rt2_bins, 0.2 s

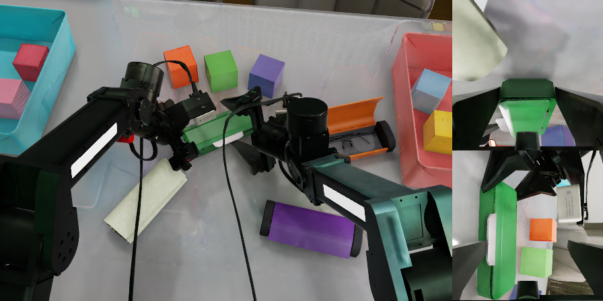R 575 31 76, 53 75 -39, 35 23 91, 97. L 560 115 18, 26 -43 -86, 86 51 0, 64. Camera 137 2 762, 48 4 -87, 8 -100 0

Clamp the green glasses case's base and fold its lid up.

0 132 130 138 128 129 128 1 128 128 128 128 128 128 126
